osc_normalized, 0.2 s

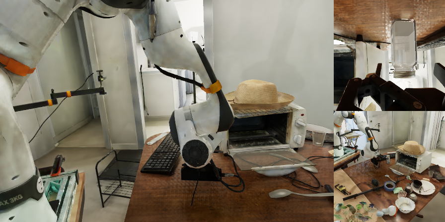R 552 272 89, 38 83 -41, -90 43 2, 88. Camera 241 -475 489, 23 93 -28, 96 -26 -8

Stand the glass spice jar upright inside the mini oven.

[0.009, 0.034, -0.037, 0.006, 0.006, -0.001, -1.00]
